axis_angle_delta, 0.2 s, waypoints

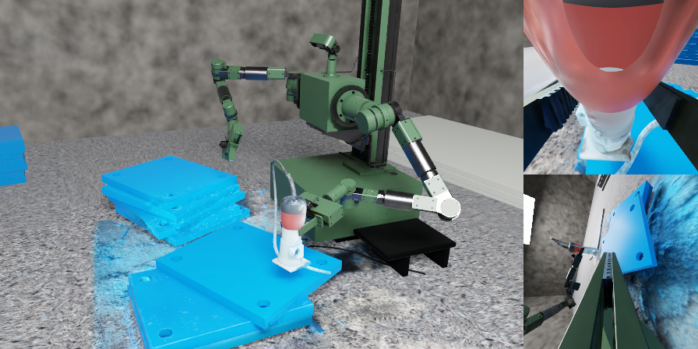R 436 -21 368, 28 88 -37, 24 -44 -86, 0. L 417 577 329, 89 40 -23, 41 -91 1, 64. Camera 938 1742 965, -32 -88 -34, -94 34 0

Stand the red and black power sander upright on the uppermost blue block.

right position: 0.0 0.0 0.0
left position: 0.4 -1.6 -0.6; rotation: 0.23 0.56 -0.79 1.8; gripper: 2.3
